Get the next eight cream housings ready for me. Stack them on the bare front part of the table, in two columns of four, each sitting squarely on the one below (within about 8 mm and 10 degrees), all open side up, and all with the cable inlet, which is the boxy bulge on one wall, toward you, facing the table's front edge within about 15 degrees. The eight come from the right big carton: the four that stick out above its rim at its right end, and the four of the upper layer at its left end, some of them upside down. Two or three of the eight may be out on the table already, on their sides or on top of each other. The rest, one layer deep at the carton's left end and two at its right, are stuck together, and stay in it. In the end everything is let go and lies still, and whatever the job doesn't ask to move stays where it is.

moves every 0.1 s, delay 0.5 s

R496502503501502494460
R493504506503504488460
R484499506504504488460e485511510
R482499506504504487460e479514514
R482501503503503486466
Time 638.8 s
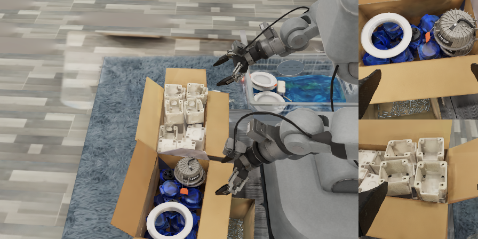C547 R527731513419558496495500600096e664637524 L525732407446583512522500598101e644636364

R482501502503504487478
R487499501502503494492
R488499499501502495500e480509512
R493504502502502491500e476510517
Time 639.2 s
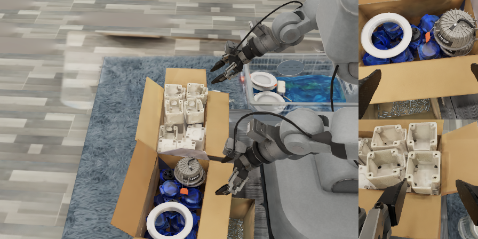C547 R525735517431572504501495600048e661640524 L525732407446583512522500598101e644636364

R488501502502501492500
R492501499501501496500
R494503501502501496500
R496505500501502493500e460496555
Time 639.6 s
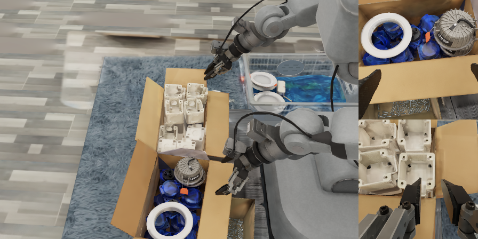C547 R521736518444583510505492600027e651647527 L525732407446583512522500598101e644636364

R491503503503500493500e454495551
R491502500503500494500
R495502499501500497500
R497500498e491499507
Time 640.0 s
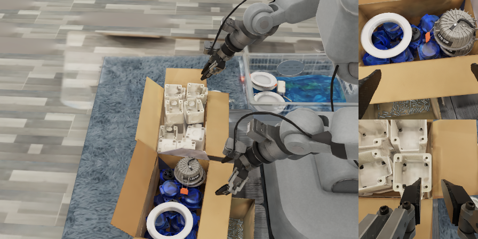C547 R519737519451586512507490599027e641648535 L525732407446583512522500598101e644636364

Re496498505
hold
hold
hold
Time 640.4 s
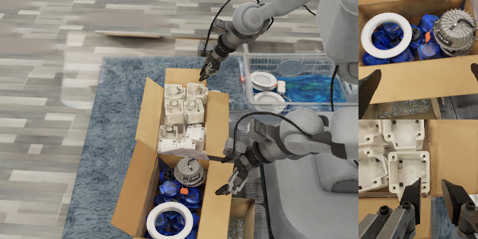C547 R517738520459590515508487599027e629647549 L525732407446583512522500598101e644636364

hold
R497506501
R495512502500499500500
R493516503e482496514
